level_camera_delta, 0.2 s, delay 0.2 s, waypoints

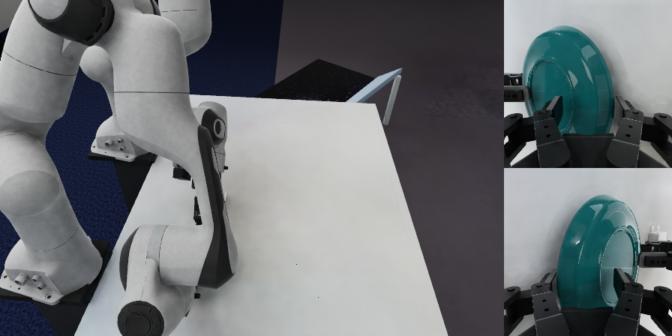R -136 749 501, 7 69 72, 6 -72 69, 54. L -126 755 632, -7 69 -72, 7 72 69, 53. Camera 792, 0 65 76, 100 0 0

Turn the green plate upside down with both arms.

R497499502502500500500 L500496497498499502500
